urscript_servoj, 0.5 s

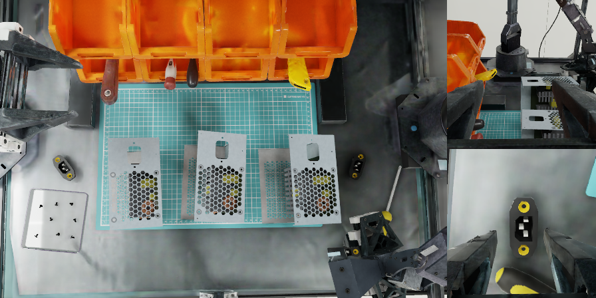R joints 54 3 41 -15 38 54, -244 -253 48, -4 21 -98, 98 20 0, 41. L joints -2 -55 65 -2 -12 -1, -9 176 341, -4 -100 4, -100 4 4, 56. Camera -161 1 806, 16 -2 -99, -2 -100 2
servoj([0.9382, 0.0571, 0.7083, -0.2558, 0.6572, 0.9374]) # right
rq_move(70) # right
servoj([-0.0271, -0.9618, 1.1271, -0.0299, -0.2096, -0.0150]) # left
rq_move(0) # left

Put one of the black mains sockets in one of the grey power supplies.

servoj([0.9306, 0.1092, 0.7146, -0.2688, 0.6099, 0.9600]) # right
rq_move(73) # right
